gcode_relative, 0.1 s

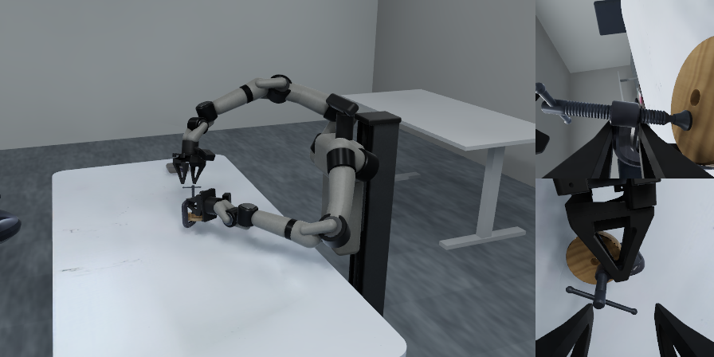R 559 -87 183, 15 27 -95, 86 43 25, 47. L 562 -65 112, 59 -80 -13, 1 16 -99, 20. Base. Camera 849 1642 823, -29 -89 -34, -95 31 0

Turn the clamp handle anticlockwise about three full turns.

T1 G91 G1 X-6.0 Y-9.6 Z-1.8 A0.7 B5.8 C-16.4 S48.3
T2 G91 G1 X0.4 Y0.3 Z0.5 A0.1 B-0.1 C0.1 S0.0
